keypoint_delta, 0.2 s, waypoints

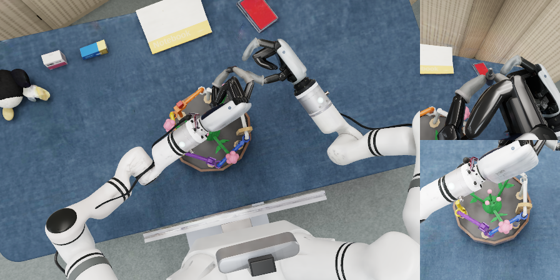R 84 685 237, -92 -27 -28, -19 -31 93, 22, tips -20 102 115, -37 122 138, -30 83 79, -44 83 63, -60 81 54. L 48 671 223, 17 37 92, 90 -44 1, 11, tips 15 101 115, 42 113 137, 32 81 77, 43 81 61, 56 86 48. Camera 1008, 0 99 10, 100 0 0

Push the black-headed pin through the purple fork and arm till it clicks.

R494501498501502496499499507t500500500i500499500 L500500500490505500510495500t500500500i500500500
